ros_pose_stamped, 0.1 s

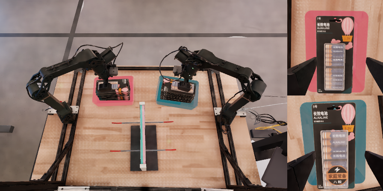R 181 -199 164, 4 22 -97, 98 -21 0, 80. L 174 198 168, 1 -24 -97, -100 -7 0, 80. Camera -312 -7 1026, 42 2 -91, 1 -100 -1
right_pose: {position: {x: 0.1810, y: -0.1988, z: 0.1641}, orientation: {x: -0.772, y: -0.625, z: -0.086, w: 0.073}}
right_gripper: {position: 0.0798}
left_pose: {position: {x: 0.1736, y: 0.1984, z: 0.1680}, orientation: {x: 0.725, y: -0.678, z: 0.088, w: 0.084}}
left_gripper: {position: 0.0798}

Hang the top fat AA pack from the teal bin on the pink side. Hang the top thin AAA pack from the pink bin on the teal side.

right_pose: {position: {x: 0.1811, y: -0.1985, z: 0.1639}, orientation: {x: -0.772, y: -0.625, z: -0.085, w: 0.072}}
left_pose: {position: {x: 0.1732, y: 0.1971, z: 0.1678}, orientation: {x: 0.724, y: -0.679, z: 0.087, w: 0.083}}
